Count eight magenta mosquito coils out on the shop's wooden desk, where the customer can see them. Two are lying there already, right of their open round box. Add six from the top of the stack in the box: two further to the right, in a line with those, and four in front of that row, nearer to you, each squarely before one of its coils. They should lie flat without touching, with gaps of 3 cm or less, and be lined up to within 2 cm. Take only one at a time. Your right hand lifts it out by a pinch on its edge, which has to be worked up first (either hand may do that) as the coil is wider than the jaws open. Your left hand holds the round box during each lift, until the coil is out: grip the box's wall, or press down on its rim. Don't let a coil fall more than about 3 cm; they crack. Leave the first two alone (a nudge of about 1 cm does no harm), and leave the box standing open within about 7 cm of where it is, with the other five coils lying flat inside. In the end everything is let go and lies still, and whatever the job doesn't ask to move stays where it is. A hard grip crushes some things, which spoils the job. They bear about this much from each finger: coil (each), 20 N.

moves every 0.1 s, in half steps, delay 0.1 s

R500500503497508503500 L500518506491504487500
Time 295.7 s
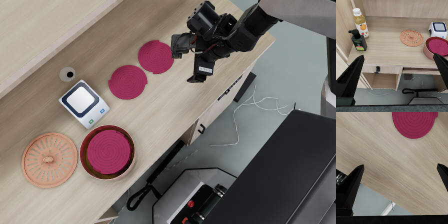C573 R520688345460589520509482598106 L463643192428526565566496575106

R503502506494514505500 L499534511480506475500
R504504507493516507494 L499534514476508471492
R505506506490518507494 L498526513476508471492
R505504509490518507494 L499518517479510474491
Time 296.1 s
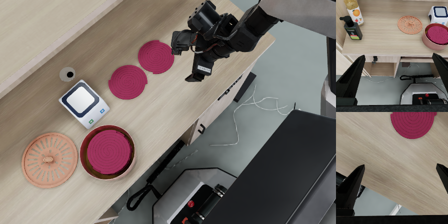C573 R520688346457588520520488597101 L463649194438546563569494572099

R505506509493516507500 L499514523479510474495
R508506509493518507495 L495508521478508476493
R508508506491518505500 L493506522480508478495
R507506507491516505495 L493502528481512479493
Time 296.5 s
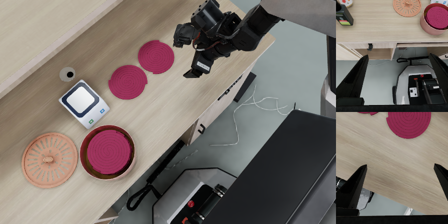C573 R520688347455587520532495594096 L463651198451564559572492569090

R507506507490516507500 L489502529480510481495
R507506507490518507495 L482500530480506484494
R507506507490518507500 L482502533481506485500
R507506507490516507494 L488502543482512484493
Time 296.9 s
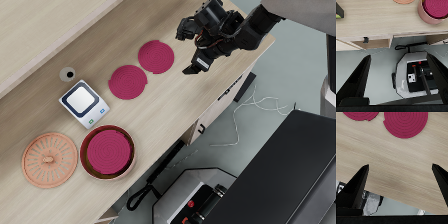C573 R520688348452586520543503590090 L461651205463576553576492564083

R508506509491516505500 L487502545482510486495
R507506507491516505495 L486502550484508488493
R505506506490516507500 L489504553484510488495
R507506507490518507495 L489506556482512489493
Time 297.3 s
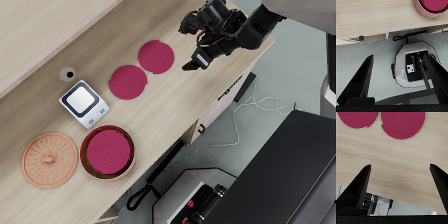C573 R521688350450584520553512584084 L459651214473585546579492560074

R510506508490518507500 L486508559483510491495
R508506506490516507495 L489512565485510489493
R508506506490516507500 L490514566483510491495
R507504507490516507495 L493518569485510492493
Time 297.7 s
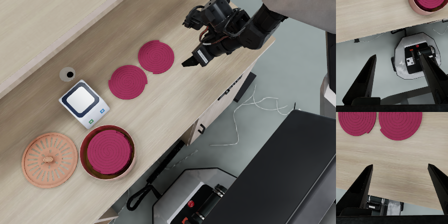C573 R521688351447583520561521576078 L456653225482591538583494555065

R510504508490516507500 L495520572486510494495
R510504508490516507495 L500522571487510495494
R508506506488516505500 L501524572487510495500
R507506507488516505494 L504528570489510494494
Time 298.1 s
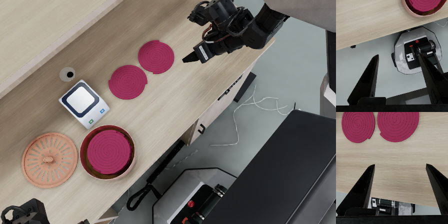C573 R522688352445581520569531566071 L456658241488595530587495549057

R507504507490516507500 L505530571490508495495
R510504508490516507495 L510532567489508497494
R510504508490516507500 L511534568490510498500
R508504506490516507495 L514536566492510497494
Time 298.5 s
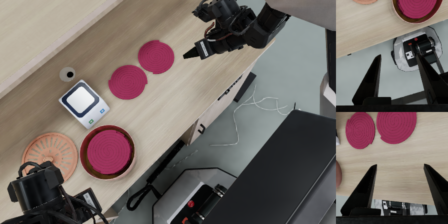C573 R523688353442579521573539556065 L458663254492597525590496544049

R508504506488516508500 L515538564493508498500
R508504506487516506495 L518540562492508500495
R510504508488516505500 L523540560492508500500
R508504506490516507494 L524540556493508498495
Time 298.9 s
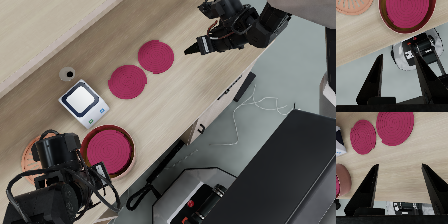C573 R523687354440578521576546545060 L462670264494598521592497540044

R508504506490516507500 L523540552494508500500
R510504505487516506495 L522538548494506500495
R510504508488516508500 L524536544496506498500
R510504508488514508495 L522534539497506500500
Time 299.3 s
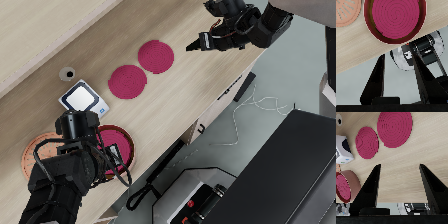C573 R524687356438575522577554533053 L466677274496598518593497536038

R511504506487514506500 L521534535496506501500
R511502506488516505494 L521532532496504501500
R508502506490516507500 L521532529497504500500
R508502506488514508495 L520530525497504500494
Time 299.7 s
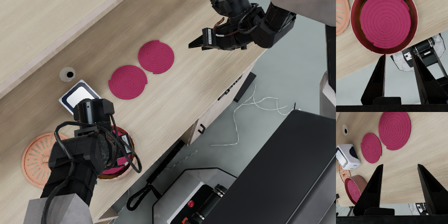C573 R525687357436574522577561520047 L471682280496599516595498532038

R510502505487514506500 L519528523497504500494
R511504506487516506494 L517526522497504500495
R510502505488514508500 L519526521
R511502506488514508495 L516524518499502501500
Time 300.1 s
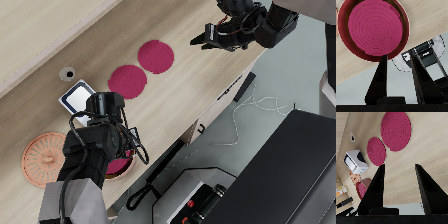C573 R526686358434571522574567507040 L474687285497599515595498530030

R511502506487516506500 L516522515
R511502506487514506494 L515520513499504501500
R510502505488512508500 L514518512
R508504503493510504500 L508512509
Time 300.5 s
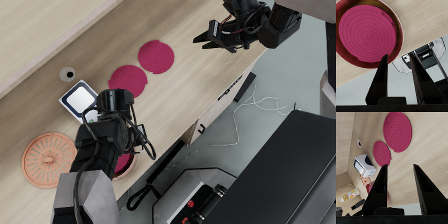C573 R527685359431569523570571495034 L478691287497599515596499528030

R508504503491508502500 L505510506
R507502505490510504500 L505510506499502501500
R507502505491510505500 L505510506
R507502505491510505493 L508512506
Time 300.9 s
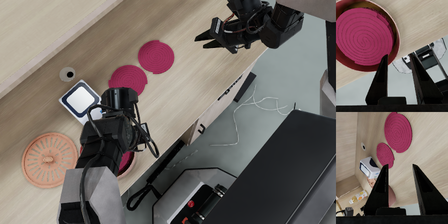C573 R528685359430568523567573487033 L479692289496599514596500527030

R508504503491510505493 L507512507
R508502503493508504500 L508512506
R507504502494506503500 L503508503
R506504500
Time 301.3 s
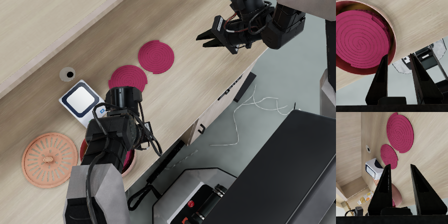C573 R528685360429567524564574480027 L480694290496599514596500527030

R504504499
R504504499
R503504500
R503504500
R503504500
hold
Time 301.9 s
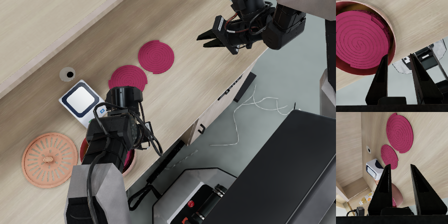C573 R529685360430567524563574479027 L480694290496599514596500527030

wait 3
L503508500
L503516500
L501522499
L501524499
L501522499
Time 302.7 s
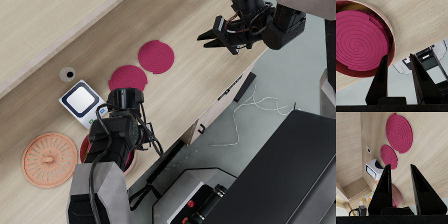C573 R529685360430567524563574479027 L481698290496599514596500527030

L500520500
L500520500
L500520500
L499518499
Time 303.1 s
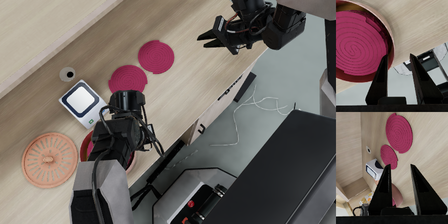C573 R529685360430567524563574479027 L481701290496599514596500527030

L499518499
L499516499
L499516499
L499516499
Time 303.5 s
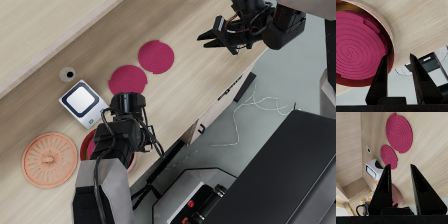C573 R529685360430567524563574479027 L481704290496599513596500527030

L499516499
L499514499
L500512500
L500510500
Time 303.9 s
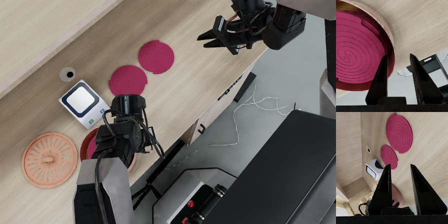C573 R529685360430567524563574479027 L481706290496599513596500527030

L500508500
hold
hold
hold
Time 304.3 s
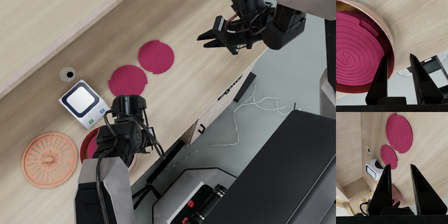C573 R529685360430567524563574479027 L481707290496599513596500527030

hold
R497500497 L497500500499500499516
R495500494 L500500500499500499516
R487502480 L499500501500500500529
R477502466 L500500500500500500522
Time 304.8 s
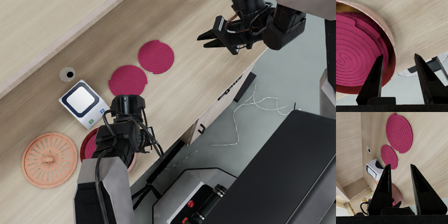C573 R528685359429567524563575478027 L481707290496599513596500527056

R468504453500494500500 L500500500500500500518
R464504449501492501500 L500500500500500500508
R463506447500490503500 L500498500
R464508446498490504500
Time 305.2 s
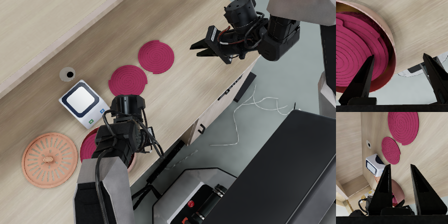C573 R522686350428566522563576481027 L481707290496599513596500527073

R464508449500490506500 L499480499
R466508447501488504500 L499460499
R466510447500488503500 L493460501501500499495
R466508447498488504500 L487470504503500500495
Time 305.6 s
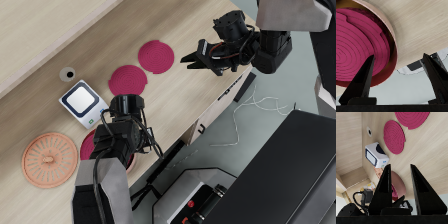C573 R515687341424563517561578485027 L480703289496599513596501527071

R466508447500486506500 L473486495500500500482
R466508447500486506500 L457494488500500500484
R467510446500486506500 L440498485500500500470
R467510446500486506500 L433496483501500499477
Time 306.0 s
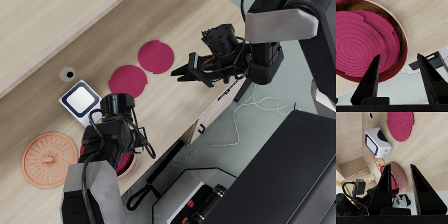C573 R508687331419558509558581491027 L473701287496599512597501525043

R467510446500486506500 L434498484503498500475
R466510447500486506500 L434498484501498501485
R464508449501486507500 L441498486500500500492
R463506450501486507500 L443498485
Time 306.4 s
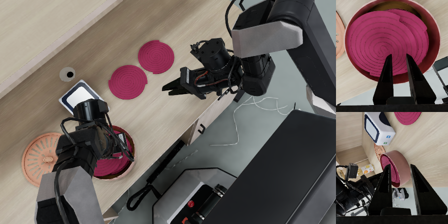C573 R501689320416554501554584496027 L459702284496599513597501525018

R463506450501486507500 L445496488
R463506450501486507500 L448496488
R464506452501486507500 L452498489
R465506453501488507500 L455498489
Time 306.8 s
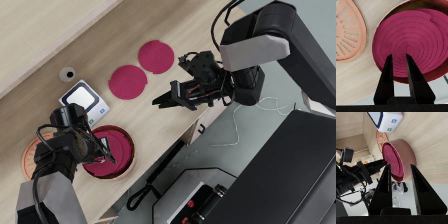C573 R495689311414551493551586500027 L451702282496599513597501525017

R465506456501488507500 L458498490
R467506457501488507500 L459500491
R468504459503490506500 L471504494
R471506459503490506500 L480510496
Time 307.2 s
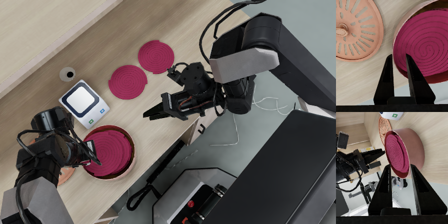C573 R489690303413547487547588504027 L443702280495599514597501526017

R471506462500490506500 L492516497
R473506465501492504500 L496518498
R473506468501494504500 L497516500
R475508466501494504500 L500516500
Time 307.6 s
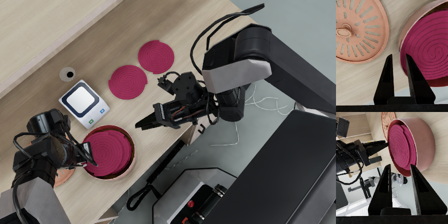C573 R484691296412544483543590507027 L442704279496599513597501526017

R476510471500494503500 L500514500500502500491
R477510472500494503500 L501514499500502500491
R478510476 L501514499
R480510478501496501500 L500516500
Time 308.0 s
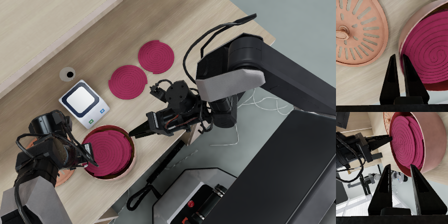C573 R480693292412542480541591508027 L442707280496599514597501525007

R487508485 L500512500
R489506488 L500508497
R489508491501498501500 L500504497
R491508490
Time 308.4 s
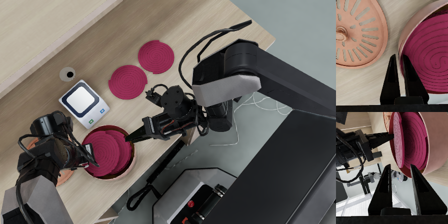C573 R477694289412542479541591509027 L442708280496599513597500525007

R490510492
R489508491501498501500
R489508491 L500504500500500500493
R492510494501498501500 L500504500499500499493
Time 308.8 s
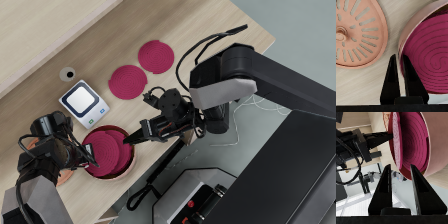C573 R476696288412541478540591509027 L442708280497599514597500524003

R495506494 L499504499
R497502497 L499506499
R496498498 L499504499
R496498498 L499504499
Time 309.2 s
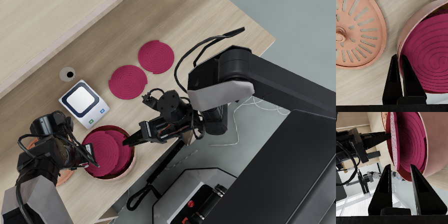C573 R476697288412541478540591509027 L442708280497599514597499524003

R496498498 L499504499
L499504499
L499504499
L499504499
L499504499
